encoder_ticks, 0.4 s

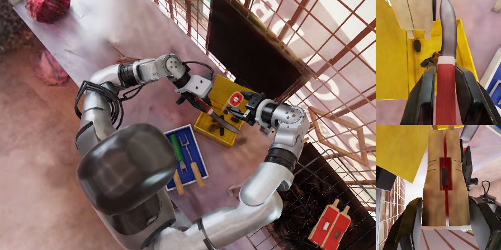R joints -120 -35 121 45 -84 10 -71, 334 31 193, -16 75 -64, -98 -21 -1, 42. L joints -46 61 -21 -12 -34 42 -59, 289 84 105, 17 -77 -62, -97 -23 2, 18. Camera 89 -77 867, 16 20 -97, 78 -63 0
683,1647,3420,2555,1088,2164,1246,42,1522,2745,1804,1912,1659,2527,1373,18

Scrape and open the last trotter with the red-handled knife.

729,1668,3426,2570,1079,2197,1265,0,1478,2760,1821,1895,1627,2581,1362,0
